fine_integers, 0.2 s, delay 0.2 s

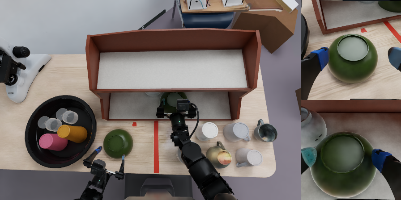R 372 -71 71, 87 -2 -49, -3 -100 0, 91. L 153 201 88, 87 -26 -41, -29 -96 0, 92. Camera 150 -3 850, 28 5 -96, 0 -100 -6
37164,-7112,7096,27064,-372,15737,9108,15332,20089,8818,24861,-3685,16074,9151

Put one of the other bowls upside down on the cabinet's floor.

36809,-6925,8227,27077,-398,15812,9220,15333,20133,8826,24874,-3715,16070,9192
